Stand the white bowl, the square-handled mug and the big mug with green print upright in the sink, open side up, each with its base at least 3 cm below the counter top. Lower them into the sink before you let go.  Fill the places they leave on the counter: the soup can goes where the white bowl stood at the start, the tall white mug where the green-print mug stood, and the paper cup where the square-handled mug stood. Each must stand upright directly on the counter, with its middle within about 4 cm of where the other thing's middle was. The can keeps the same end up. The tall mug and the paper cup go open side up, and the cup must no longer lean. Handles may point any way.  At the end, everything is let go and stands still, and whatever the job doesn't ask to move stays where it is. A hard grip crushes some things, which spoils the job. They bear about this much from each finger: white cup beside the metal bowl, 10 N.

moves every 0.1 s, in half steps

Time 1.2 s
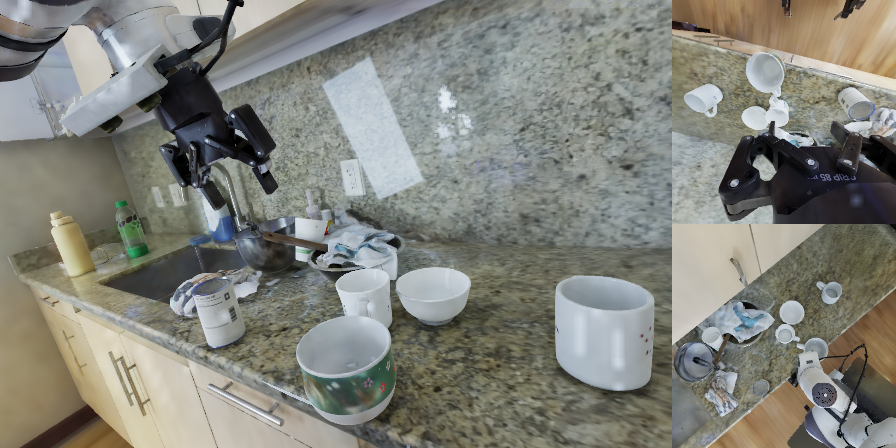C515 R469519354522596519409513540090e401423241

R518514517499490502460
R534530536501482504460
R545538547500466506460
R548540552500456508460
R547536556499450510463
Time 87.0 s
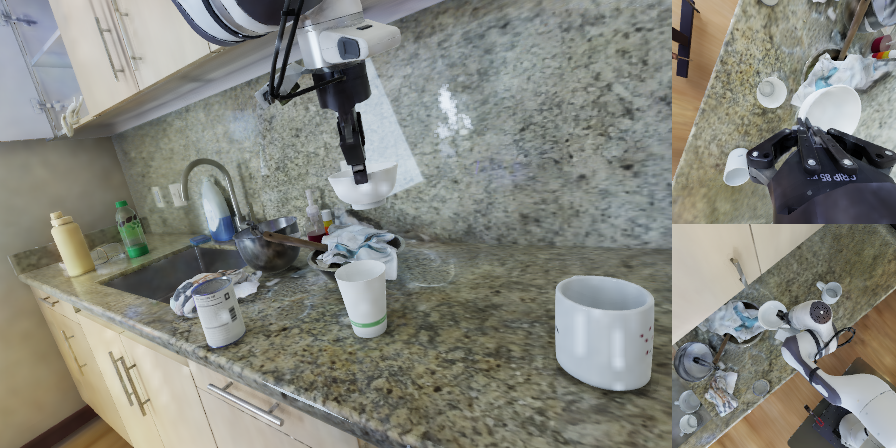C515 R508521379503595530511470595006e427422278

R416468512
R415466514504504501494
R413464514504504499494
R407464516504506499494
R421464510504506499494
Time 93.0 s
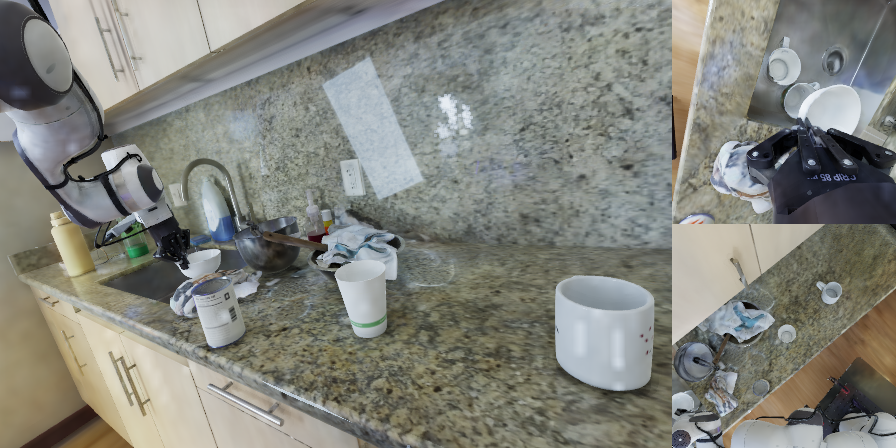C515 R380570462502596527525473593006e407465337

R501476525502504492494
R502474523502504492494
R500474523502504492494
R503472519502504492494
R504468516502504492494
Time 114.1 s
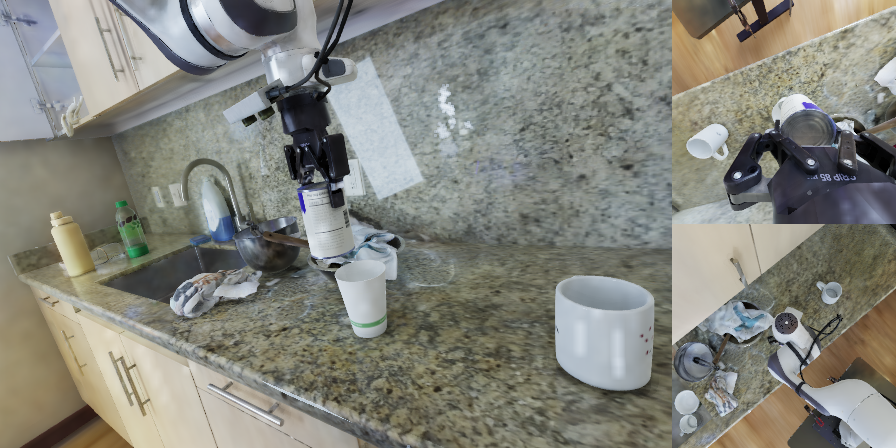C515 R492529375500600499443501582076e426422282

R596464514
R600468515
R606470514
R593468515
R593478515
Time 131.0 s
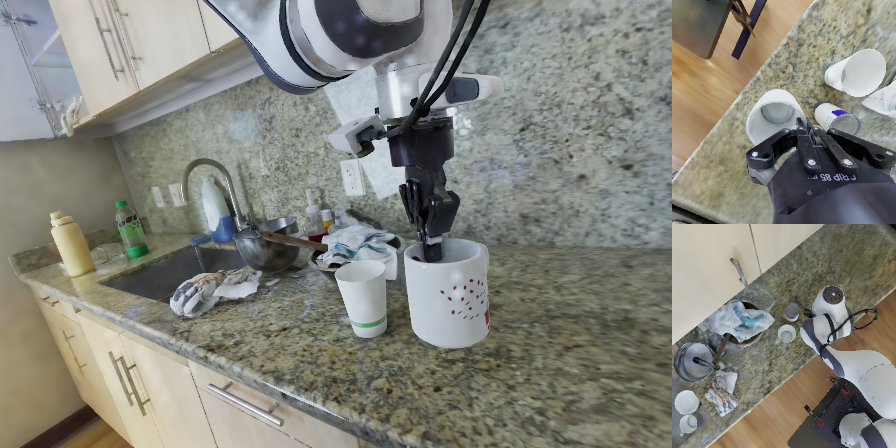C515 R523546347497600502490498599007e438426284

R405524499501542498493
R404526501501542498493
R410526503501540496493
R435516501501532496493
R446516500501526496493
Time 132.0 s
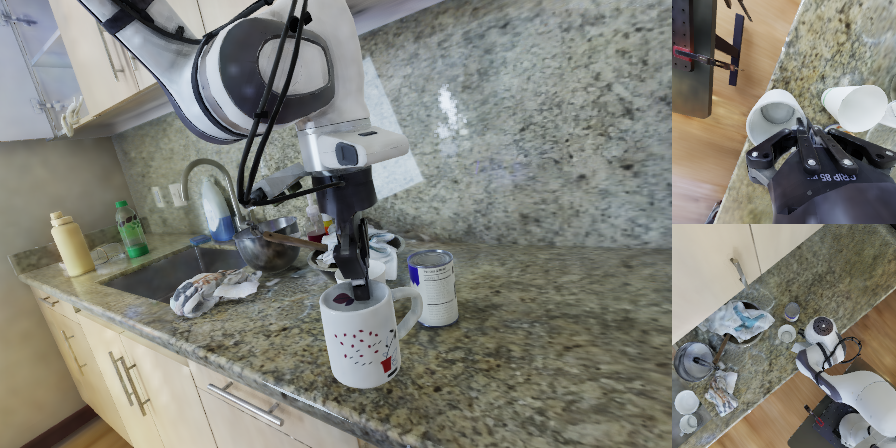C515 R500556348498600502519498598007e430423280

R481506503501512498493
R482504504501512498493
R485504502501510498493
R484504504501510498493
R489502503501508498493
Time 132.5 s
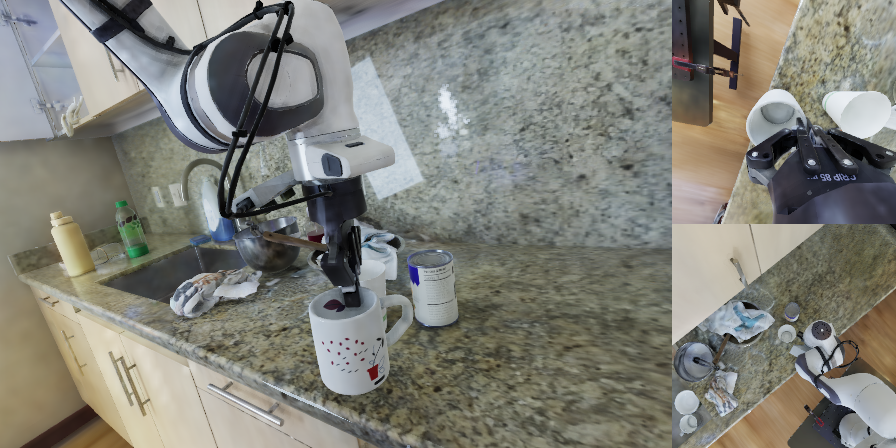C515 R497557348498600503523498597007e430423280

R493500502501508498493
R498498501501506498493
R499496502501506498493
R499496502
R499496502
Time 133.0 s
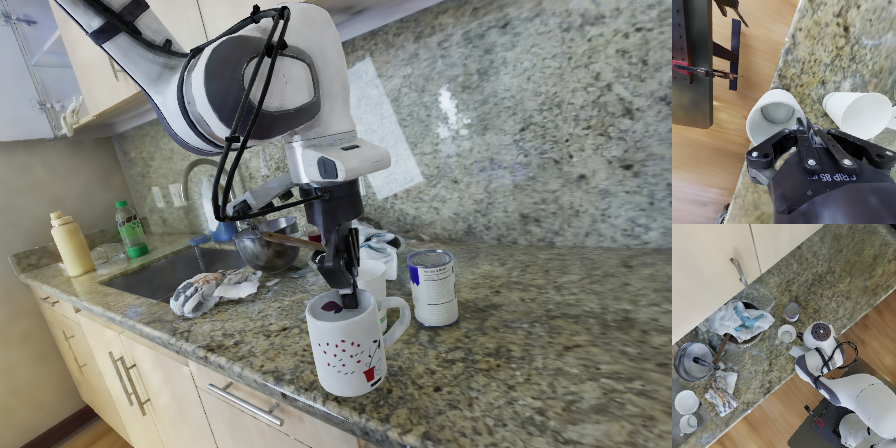C515 R496558348498600503525498597007e429422280

R499496502
hold
hold
hold
hold
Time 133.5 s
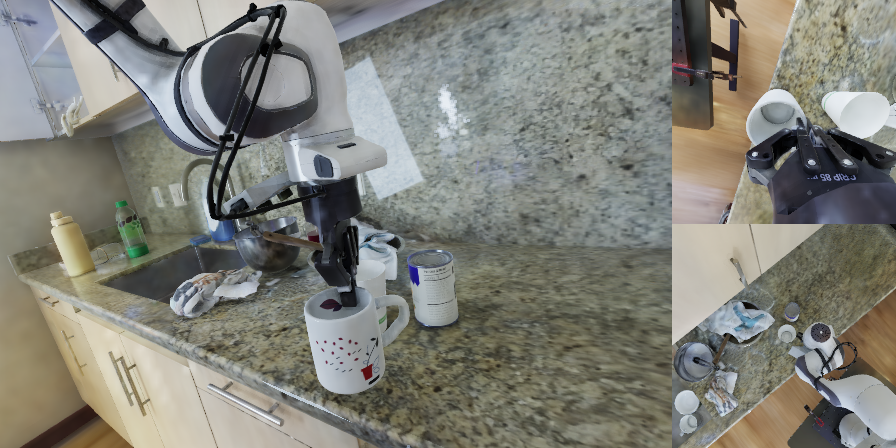C515 R496557348499600503526498596007e429422279

hold
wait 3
R502512501
R502522501
R502530501502500499493
R502534501
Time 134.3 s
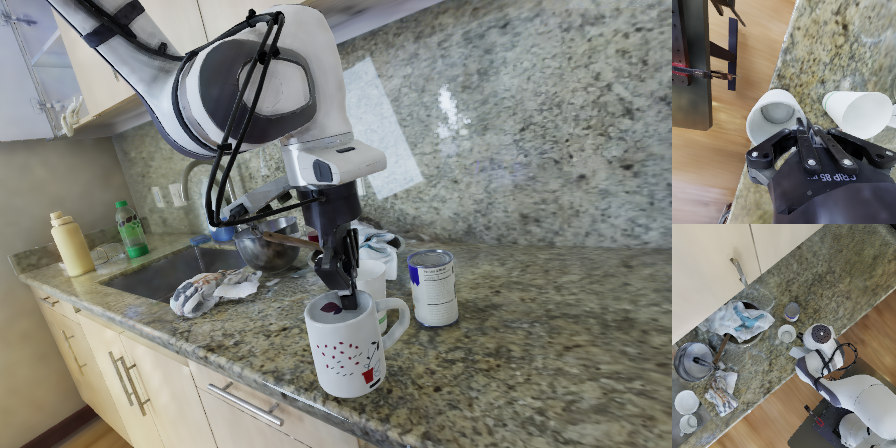C515 R496558348499600503526497596007e429422280

R501534502
R503534503
R505532505
R504532507
R504526507
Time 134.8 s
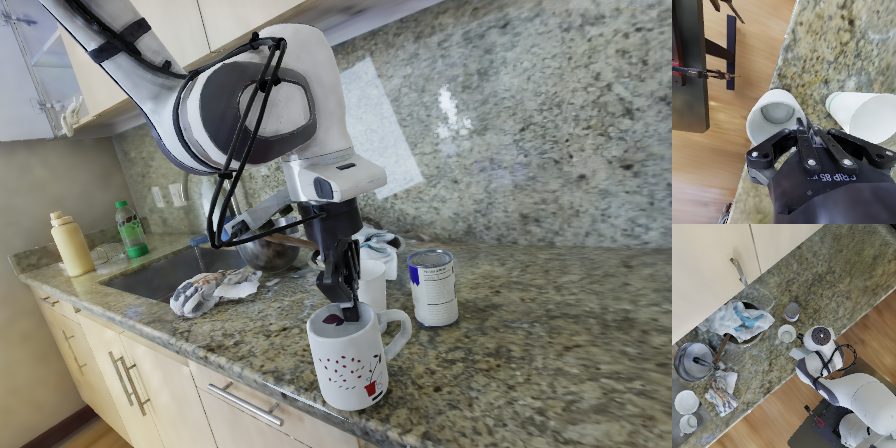C515 R496563348500600504526496596007e431423282

R504520507
R504516507
R504512507
R504510507
R504506507
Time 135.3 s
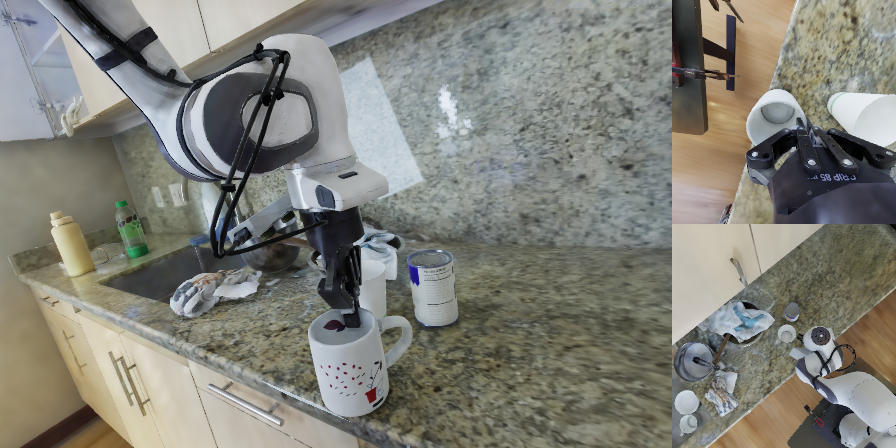C515 R496565348500600504527496596007e432424283

R504502507
R505500505
R503498505
hold
hold
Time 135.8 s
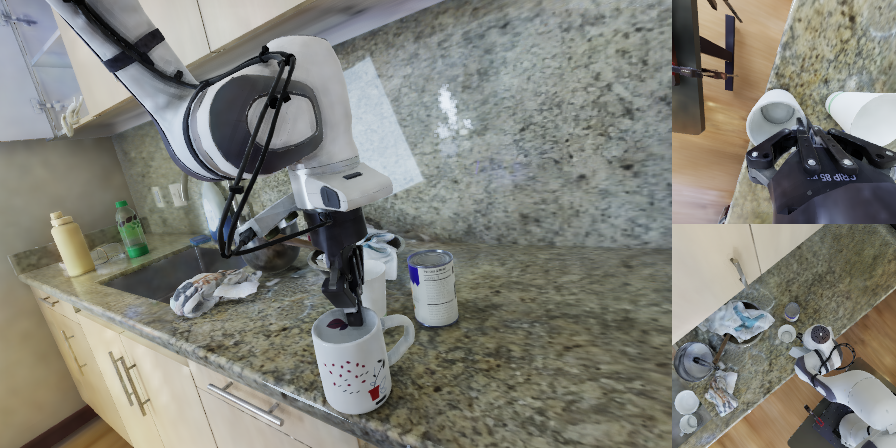C515 R497565349500600504526496596007e433424284

R497500497
R497500497
R497500497
R497500497
R497500497
R497500497
R497500497
R497500497499500502523
R497500497499500502523
R498498499500500500521
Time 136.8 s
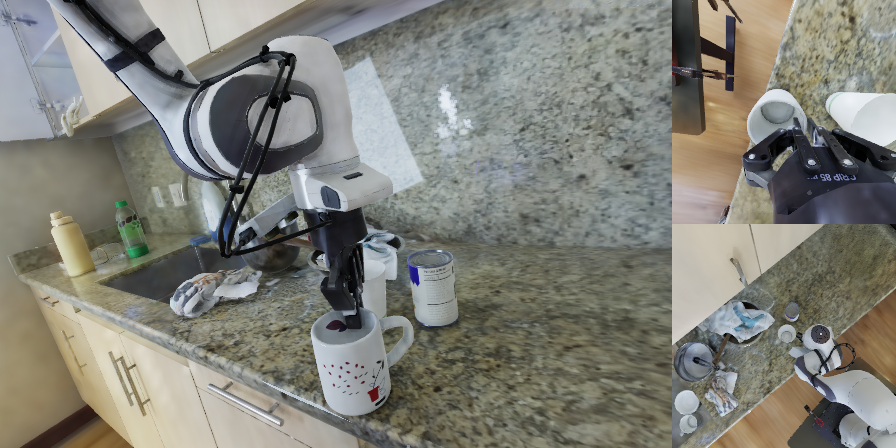C515 R497565349499600504526496596023e433424284

R499500498500500500512
hold
hold
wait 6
R499472498
R499446496
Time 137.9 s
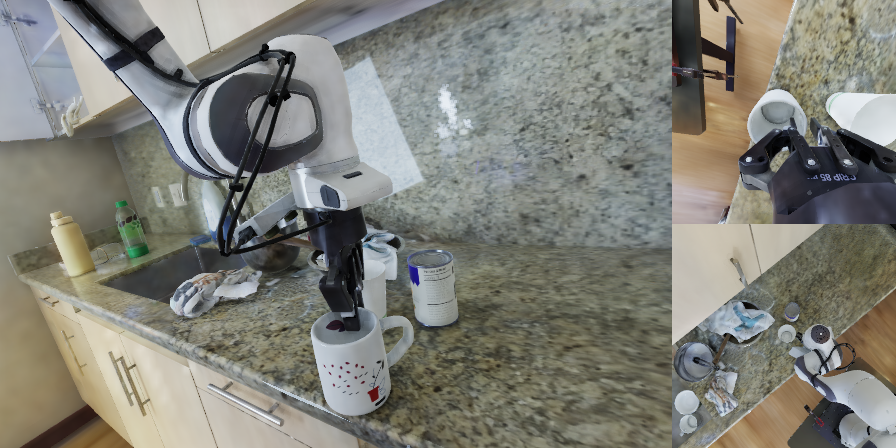C515 R496564349499600504526496596030e432424283

R499408496
R503378497
R505362495501500498540
R508356494499500498540
R508400494497500495540
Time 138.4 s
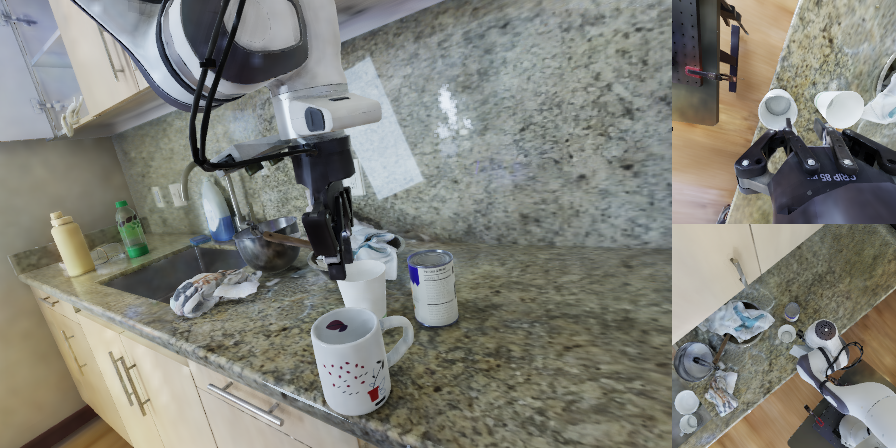C515 R495543349497600506525495597047e423420272

R508444494497502495540
R508484494497502497539
R509504496495502496529
R511510497495502496520
R511510497495502496511
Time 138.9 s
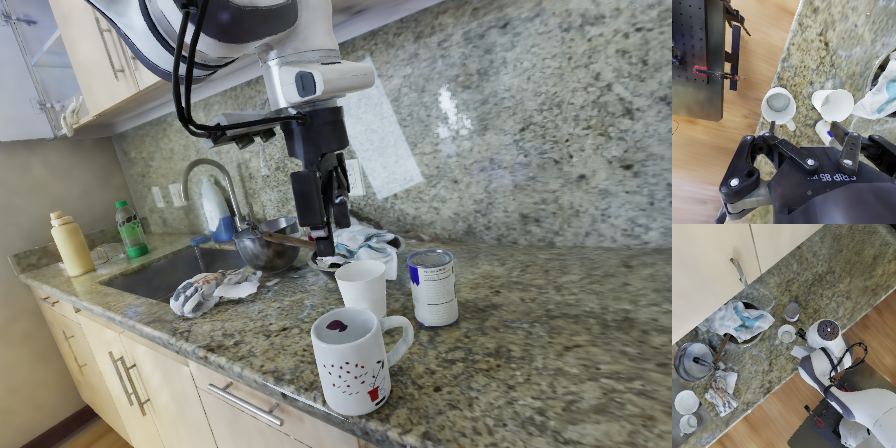C515 R495537348498600505525495597090e420420269

R509508498
R508506502
R507504504
R507500506
R507498506
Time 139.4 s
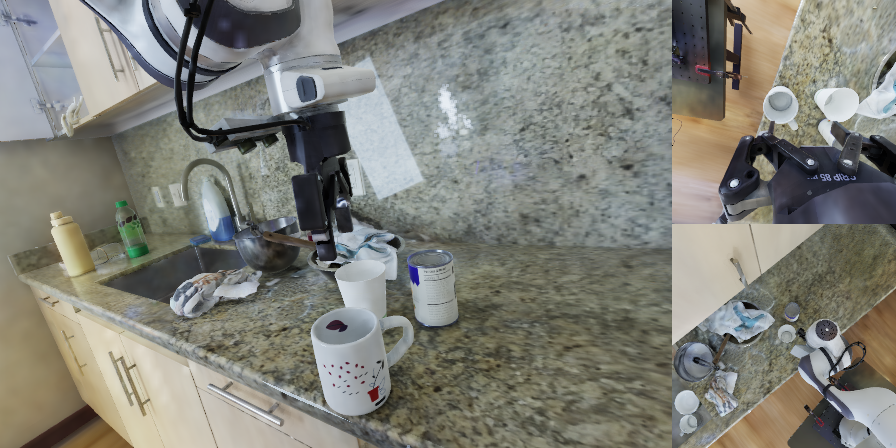C515 R496539347499600503526497597090e420420269

R507498506
R505498505
hold
hold
hold
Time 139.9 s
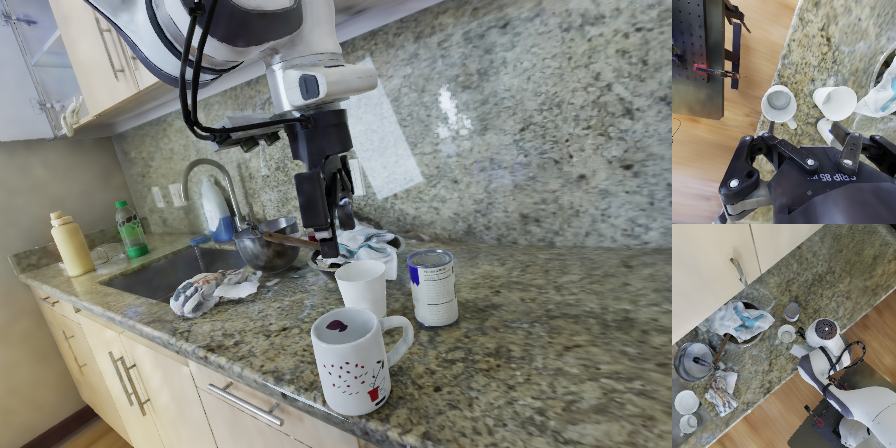C515 R497538348499600504526497597090e421420270

hold
hold
hold
hold
hold
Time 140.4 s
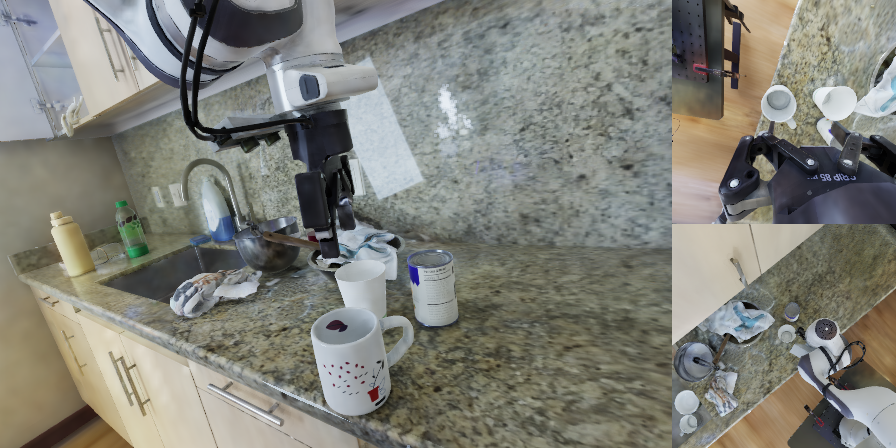C515 R497538348499600504526496597090e421420270

hold
hold
hold
hold
hold
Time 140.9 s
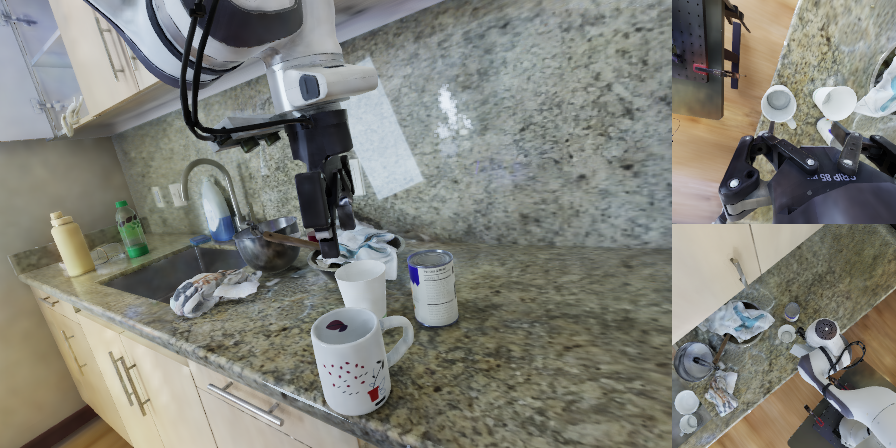C515 R497538348499600504526496597090e421420270

done
